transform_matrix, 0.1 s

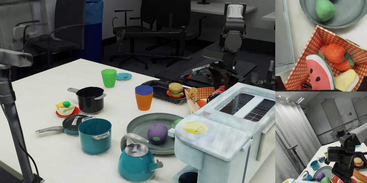R 457 168 125, 47 -6 -88, -24 -97 -6, 44. Camera 1520 576 614, -72 -56 -41, -62 79 0
matrix: 0.848 -0.239 0.473 0.457 -0.240 -0.969 -0.059 0.168 0.473 -0.063 -0.879 0.125; gripper: 0.044

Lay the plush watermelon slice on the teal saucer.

matrix: 0.842 -0.240 0.483 0.456 -0.244 -0.968 -0.054 0.168 0.481 -0.072 -0.874 0.132; gripper: 0.030
